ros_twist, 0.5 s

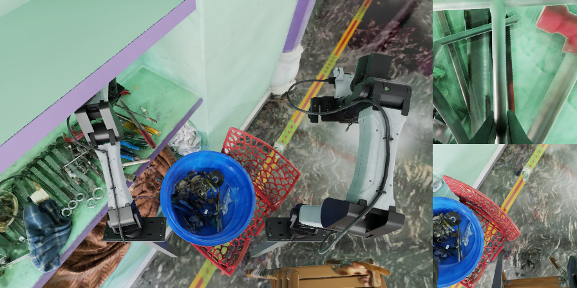R 273 -325 306, 47 0 -88, -1 -100 -1, 98. L 488 439 76, 4 28 -96, 87 -47 -10, 8. Camera -146 6 868, 49 -1 -87, 0 -100 1

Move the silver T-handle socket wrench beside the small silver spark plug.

right_twist: {linear: {x: 0.000, y: 0.000, z: 0.000}, angular: {x: 0.00, y: 0.00, z: 0.00}}
right_gripper: {position: 0.098}
left_twist: {linear: {x: 0.041, y: -0.112, z: -0.013}, angular: {x: 0.05, y: 0.00, z: -0.50}}
left_gripper: {position: 0.000}
